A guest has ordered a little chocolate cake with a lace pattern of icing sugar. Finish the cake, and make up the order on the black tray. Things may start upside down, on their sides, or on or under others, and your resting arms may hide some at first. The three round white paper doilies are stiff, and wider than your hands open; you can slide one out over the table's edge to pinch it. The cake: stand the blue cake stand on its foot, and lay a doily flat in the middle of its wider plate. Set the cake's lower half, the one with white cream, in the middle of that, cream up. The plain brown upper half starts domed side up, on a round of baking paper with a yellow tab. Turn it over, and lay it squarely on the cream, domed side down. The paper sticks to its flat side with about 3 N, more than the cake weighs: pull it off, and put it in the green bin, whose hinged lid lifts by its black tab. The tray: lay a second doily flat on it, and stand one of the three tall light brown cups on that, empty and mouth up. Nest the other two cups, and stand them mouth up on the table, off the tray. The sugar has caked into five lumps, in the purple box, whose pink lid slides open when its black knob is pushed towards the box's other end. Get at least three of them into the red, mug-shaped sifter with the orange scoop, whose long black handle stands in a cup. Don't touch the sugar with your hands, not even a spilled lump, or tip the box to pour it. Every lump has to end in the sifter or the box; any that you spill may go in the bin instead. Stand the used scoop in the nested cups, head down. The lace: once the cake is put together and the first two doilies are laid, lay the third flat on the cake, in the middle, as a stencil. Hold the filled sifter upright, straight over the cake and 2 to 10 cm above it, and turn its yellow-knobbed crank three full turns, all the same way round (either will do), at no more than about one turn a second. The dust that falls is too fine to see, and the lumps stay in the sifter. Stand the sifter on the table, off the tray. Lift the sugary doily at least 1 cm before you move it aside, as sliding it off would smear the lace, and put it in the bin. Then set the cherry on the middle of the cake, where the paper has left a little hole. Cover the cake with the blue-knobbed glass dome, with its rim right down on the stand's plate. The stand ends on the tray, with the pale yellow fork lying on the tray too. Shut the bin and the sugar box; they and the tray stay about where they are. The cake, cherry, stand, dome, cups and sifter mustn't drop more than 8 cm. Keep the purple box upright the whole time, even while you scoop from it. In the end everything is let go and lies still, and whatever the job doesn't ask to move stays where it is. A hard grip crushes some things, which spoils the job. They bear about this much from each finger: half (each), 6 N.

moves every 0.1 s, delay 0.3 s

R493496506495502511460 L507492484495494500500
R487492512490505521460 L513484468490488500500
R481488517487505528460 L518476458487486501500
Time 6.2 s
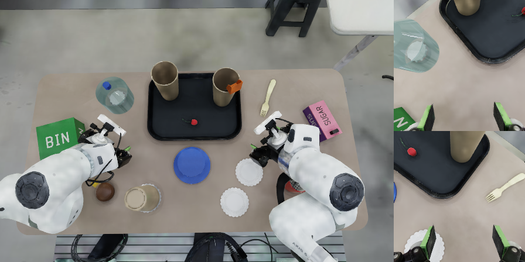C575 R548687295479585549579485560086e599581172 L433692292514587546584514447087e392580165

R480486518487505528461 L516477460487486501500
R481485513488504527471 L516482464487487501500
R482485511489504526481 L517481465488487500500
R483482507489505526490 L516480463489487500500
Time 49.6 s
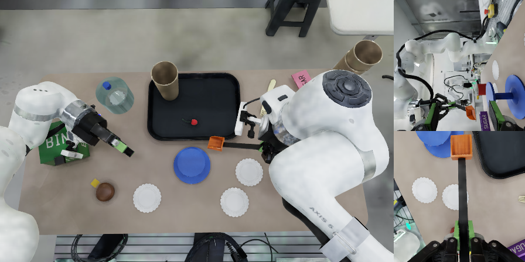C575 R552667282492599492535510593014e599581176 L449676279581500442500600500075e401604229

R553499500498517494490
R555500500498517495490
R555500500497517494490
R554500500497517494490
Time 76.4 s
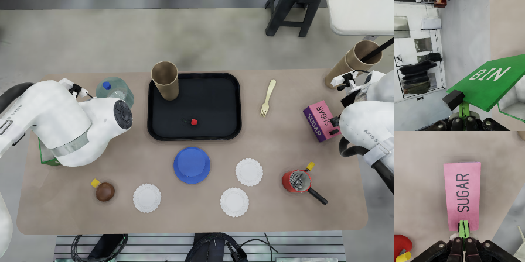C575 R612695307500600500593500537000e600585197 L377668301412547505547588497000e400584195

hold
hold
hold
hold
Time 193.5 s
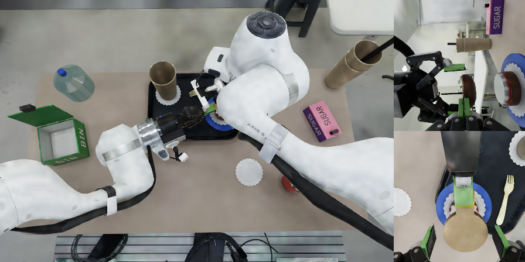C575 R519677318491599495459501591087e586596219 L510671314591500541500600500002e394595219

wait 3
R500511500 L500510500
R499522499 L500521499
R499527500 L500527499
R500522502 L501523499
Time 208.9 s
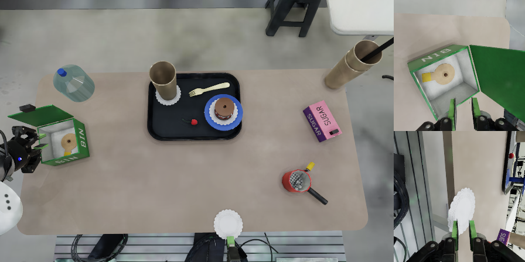C575 R523711211498556583498417556020e600584151 L380680291499587550499450587026e413584154

R499512510
R498517511
R496515511
R496508510
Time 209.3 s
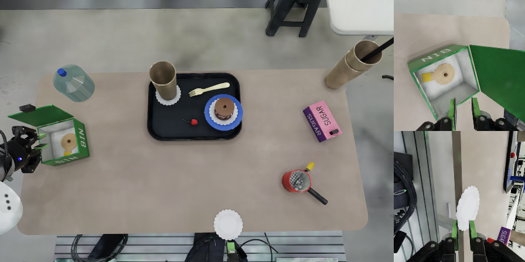C575 R524714212499556583498417556020e597583153 L380680291499587550499450587026e413584154

R498504511
R497500506
R497500501
R498500499
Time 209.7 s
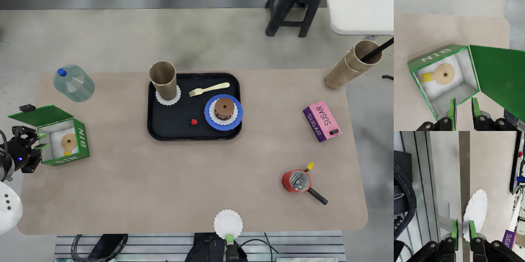C575 R524718217499556583498417556020e589582159 L380680291499587550499450587026e413584154

R498499500
hold
hold
hold
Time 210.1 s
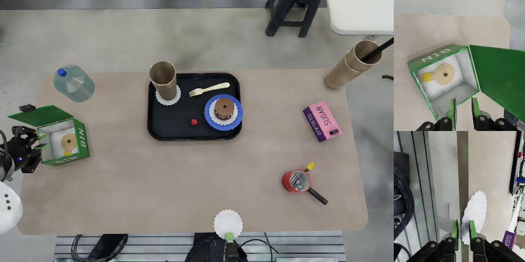C575 R523718217498556583499417556020e589582158 L380680291499587550499450587026e413584154

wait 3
R500490501500500500480
R500479502500500500480
R500472504500500500483
R502474505500500500493
R503474510
R501468515501501500500
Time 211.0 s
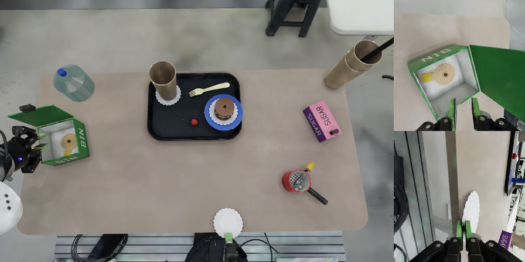C575 R522711218498555584499416555005e596584153 L380680291499587550499450587026e413584154

R501461528506500500500
R501461540509500500500
R500467549509501500498
R497472548509501500498e484497502
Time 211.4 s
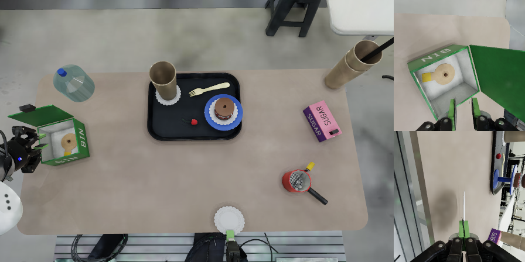C575 R522697225499551586499414551002e607586146 L380680291499587550499450587026e413584154

R496476551510500499498e475493510
R496477557510500499498
R497481563510501500498
R495485563510501500498
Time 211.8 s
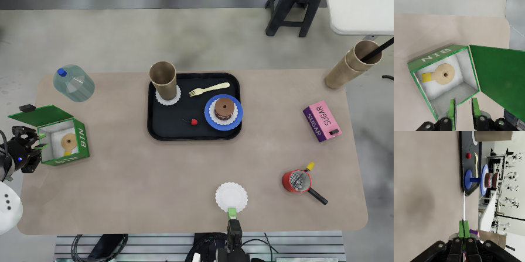C575 R522683248501537593499407537002e602586146 L380680291499587550499450587026e413584154

R495491557510500500498
R496494552509500500498
R497495555510500500498
R497496561511501500498
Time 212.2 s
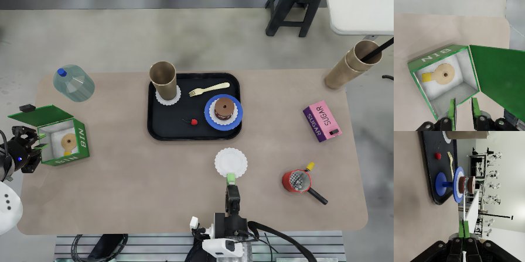C575 R521678270502524597500403524002e592583158 L380680291499587550499450587026e413584154

R496502561510500500498
R496504554509500500498
R497502543508500500498
R498503539507501500498
